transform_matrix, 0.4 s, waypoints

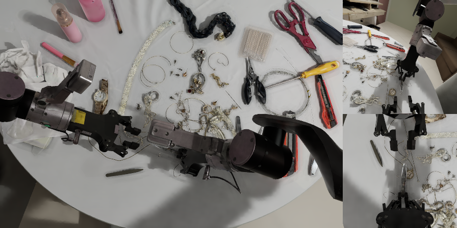R 340 -22 27, 12 45 -89, 96 -28 0, 7. L 369 88 78, -21 -86 -47, -93 4 35, 28. Camera 246 5 743, 25 0 -97, -1 -100 0
right matrix: 0.245 0.961 0.125 0.340 0.851 -0.275 0.447 -0.022 0.465 -0.003 -0.886 0.027; gripper: 0.007
left matrix: 0.286 -0.935 -0.210 0.369 -0.514 0.035 -0.857 0.088 0.808 0.353 -0.471 0.078; gripper: 0.028

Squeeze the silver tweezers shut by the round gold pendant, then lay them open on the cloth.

right matrix: 0.237 0.963 0.127 0.342 0.851 -0.269 0.451 -0.020 0.468 0.001 -0.883 0.029; gripper: 0.001
left matrix: 0.283 -0.935 -0.216 0.367 -0.518 0.041 -0.854 0.084 0.807 0.353 -0.473 0.076; gripper: 0.027
